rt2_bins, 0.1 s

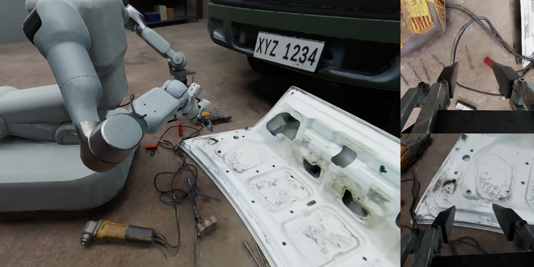R 413 2 257, 44 40 -80, 67 -75 0, 56. L 308 370 153, 11 -15 -98, 1 -99 15, 49. Camera 338 -831 829, 4 81 -58, 100 -5 0

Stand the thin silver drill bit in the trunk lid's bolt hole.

0 127 139 130 126 132 135 144 129 124 123 129 141 135 166
